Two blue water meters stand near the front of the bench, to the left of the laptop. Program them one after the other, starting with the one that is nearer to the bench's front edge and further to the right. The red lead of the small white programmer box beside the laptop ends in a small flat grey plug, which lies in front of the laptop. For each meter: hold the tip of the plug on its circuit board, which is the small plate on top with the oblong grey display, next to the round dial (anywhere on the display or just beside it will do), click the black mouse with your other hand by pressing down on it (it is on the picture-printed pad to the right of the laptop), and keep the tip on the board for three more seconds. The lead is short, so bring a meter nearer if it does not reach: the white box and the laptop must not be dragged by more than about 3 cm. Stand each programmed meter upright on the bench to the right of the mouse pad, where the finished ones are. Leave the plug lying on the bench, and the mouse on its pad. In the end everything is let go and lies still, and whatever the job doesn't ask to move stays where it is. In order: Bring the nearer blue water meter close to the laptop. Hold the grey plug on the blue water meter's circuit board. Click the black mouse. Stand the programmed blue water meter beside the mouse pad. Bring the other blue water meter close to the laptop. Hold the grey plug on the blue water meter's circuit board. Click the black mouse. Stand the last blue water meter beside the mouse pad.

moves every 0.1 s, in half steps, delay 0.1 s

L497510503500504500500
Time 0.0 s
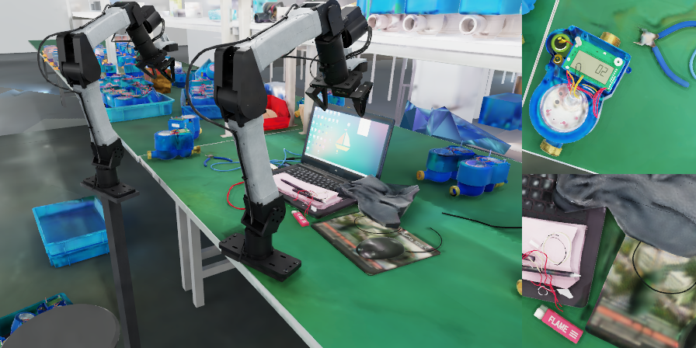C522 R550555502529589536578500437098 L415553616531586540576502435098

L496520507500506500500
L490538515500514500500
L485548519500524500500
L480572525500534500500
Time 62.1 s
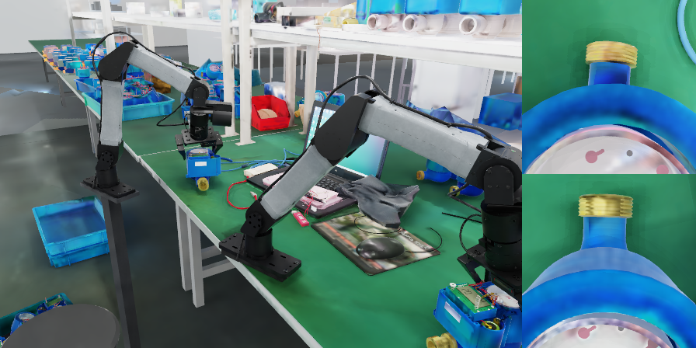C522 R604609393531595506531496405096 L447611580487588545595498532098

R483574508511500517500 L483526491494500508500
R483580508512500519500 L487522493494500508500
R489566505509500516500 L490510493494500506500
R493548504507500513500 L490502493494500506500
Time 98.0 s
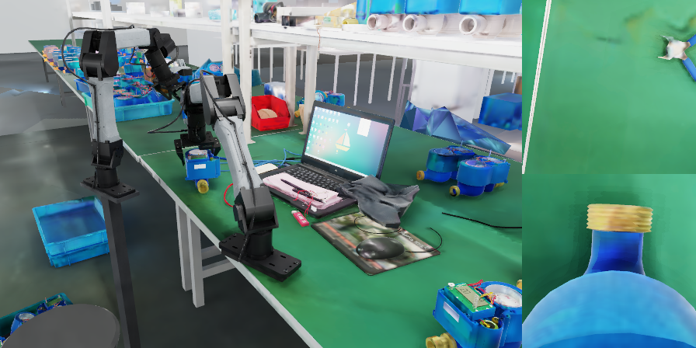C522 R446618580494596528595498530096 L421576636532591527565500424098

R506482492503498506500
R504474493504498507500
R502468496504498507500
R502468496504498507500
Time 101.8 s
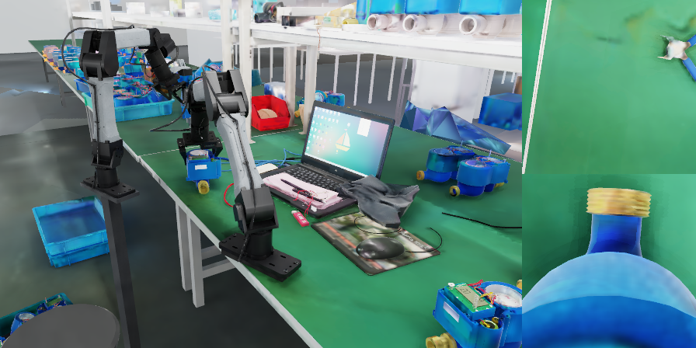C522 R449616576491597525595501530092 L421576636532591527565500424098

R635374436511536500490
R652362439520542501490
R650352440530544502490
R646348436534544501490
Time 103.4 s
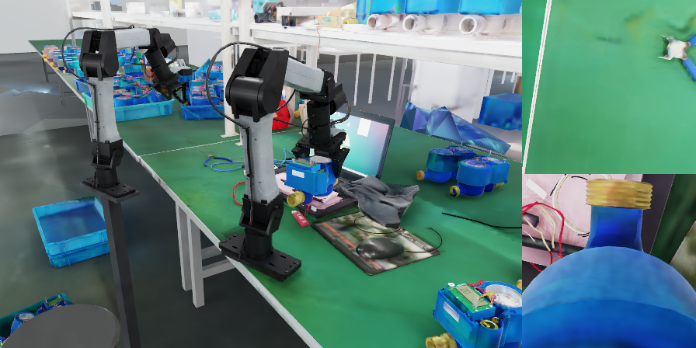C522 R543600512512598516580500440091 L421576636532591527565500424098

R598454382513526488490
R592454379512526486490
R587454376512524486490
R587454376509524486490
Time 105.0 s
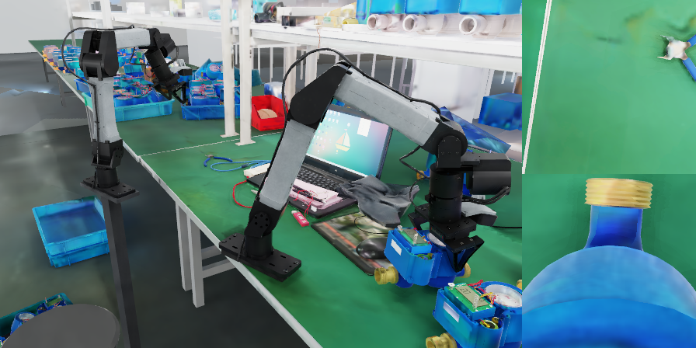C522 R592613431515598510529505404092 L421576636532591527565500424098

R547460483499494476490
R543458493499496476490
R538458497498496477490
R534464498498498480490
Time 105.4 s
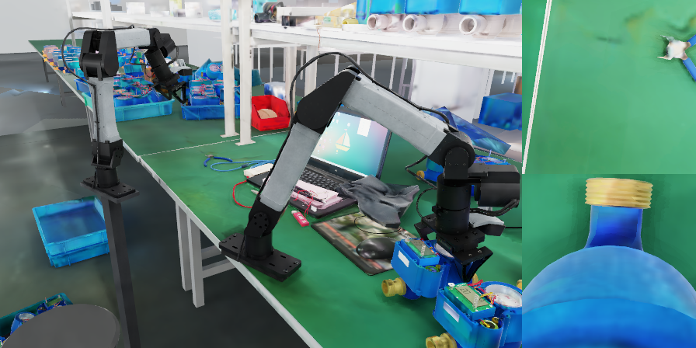C522 R595616428517598510530505405092 L421576636532591527565500424098

R525470501499498482490
R525476501498498483490
R523480501498498483490
R523484501499498484490
R523486501499498484490
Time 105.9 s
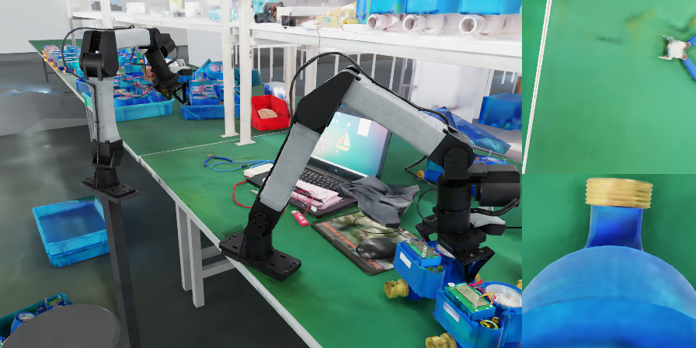C522 R595616428518598510530504405092 L421576636532591527565500424098

R523488501499498484490
R524488502499498484490
R525490501500498486490
R525490501499498487490
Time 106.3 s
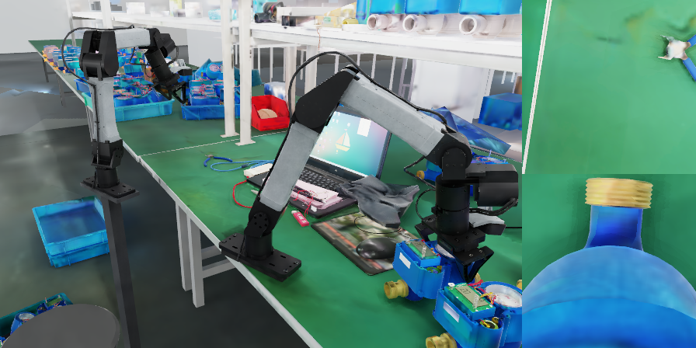C522 R595616428519598510530504405092 L421576636532591527565500424098

R525490501499498487490
R525490501499498487490
R525490501499498487490
R525490501499498487490
R525490501499498487490
R525490501499498487490
R525490501499498487490
R517492500499498487490
R508494500499498487490
R508494500499498487514
R511494500500498489506
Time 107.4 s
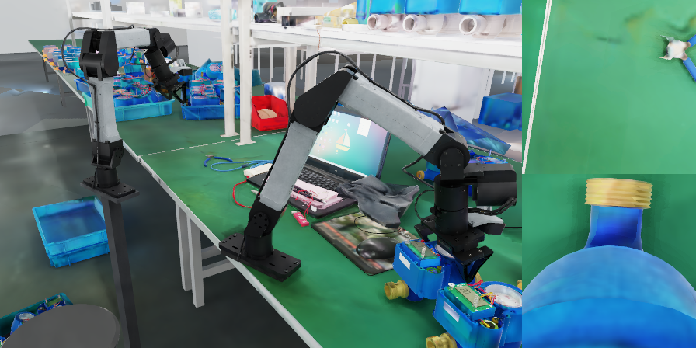C522 R595616428521597510530503405092 L421576636532591527565500424098

R511494500500498492506
R500494503
R500496503
R499496501
R500488503
R500482503
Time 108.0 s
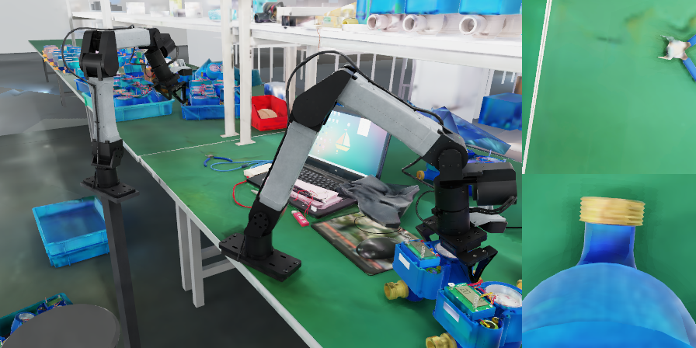C522 R597616428525596509531501405097 L421576636532591527565500424098

R501466501
R503450503
R510424499499500493500
R518404496497502489500
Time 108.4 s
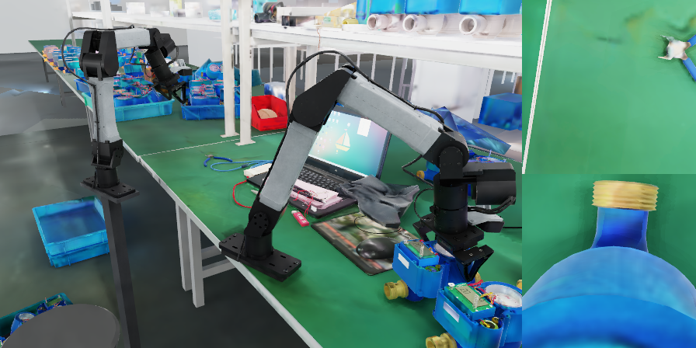C522 R595615429521597511531504405097 L421576636532591527565500424098

R511388503498504486500
R504376510496506484500
R485372528498510483500
R475372543499512482500
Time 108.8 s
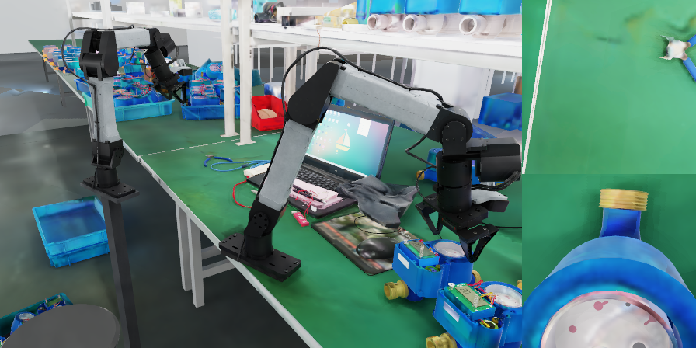C522 R595603429523597511530503405097 L421576636532591527565500424098

R457384565500516483500
R447396584499516484500
R440424588500516489500
R436452578502518496500
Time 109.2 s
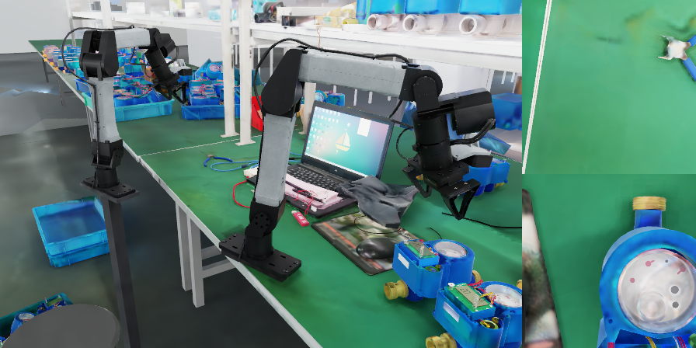C522 R588585439532594509526500403097 L421576636532591527565500424098

R449476554501516499500
R459488539500514503500
R473494521500512503500
R483496511497508503500
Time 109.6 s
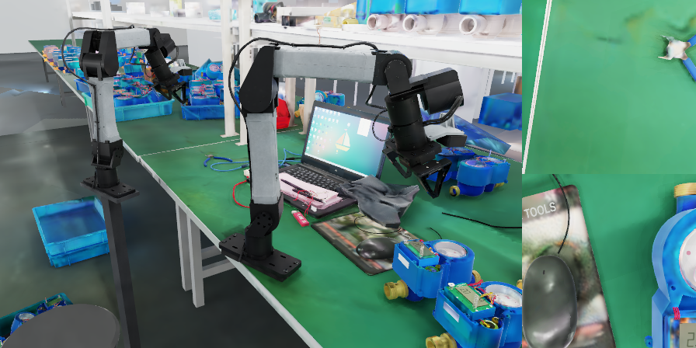C522 R581580448535593509521502402097 L421576636532591527565500424098

R487498507497506503500
R489496505
R489496505
R490496507
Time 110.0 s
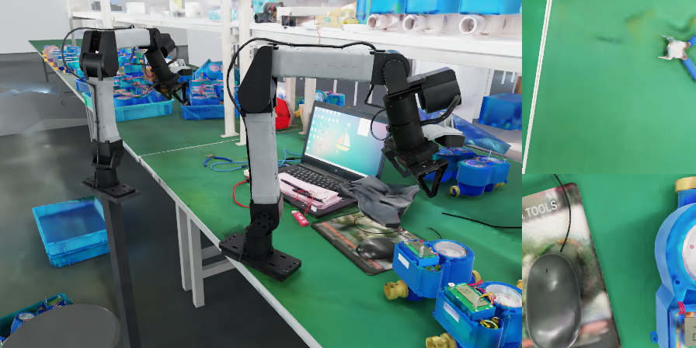C522 R581580448535593509519502402097 L421576636532591527565500424098

R491496505
R494498503
hold
hold
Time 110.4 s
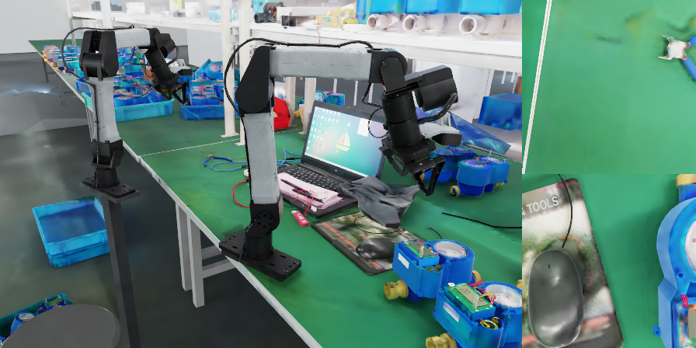C522 R580580449534594507518501402097 L421576636532591527565500424098

hold
hold
hold
hold
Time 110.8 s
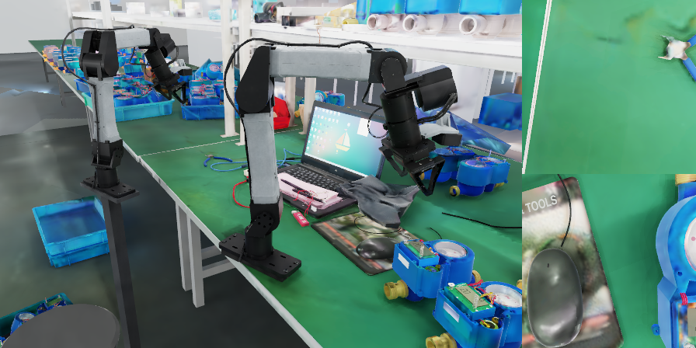C522 R579580449534594507518501402097 L421576636532591527565500424098

hold
hold
hold
hold
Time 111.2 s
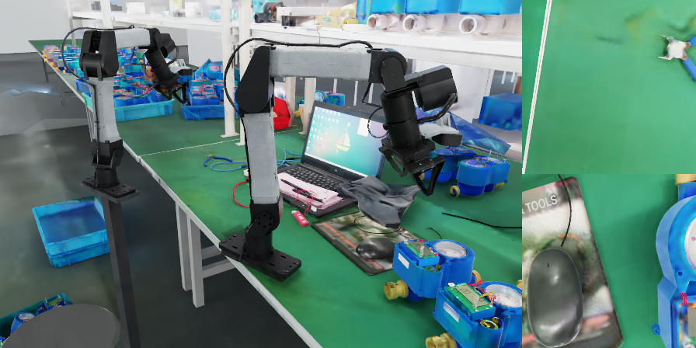C522 R579580449534594507518501402097 L421576636532591527565500424098

hold
hold
hold
hold
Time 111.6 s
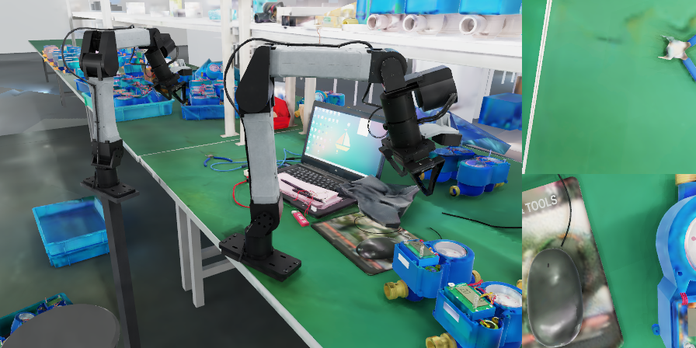C522 R579580449534594507518501402097 L421576636532591527565500424098

done
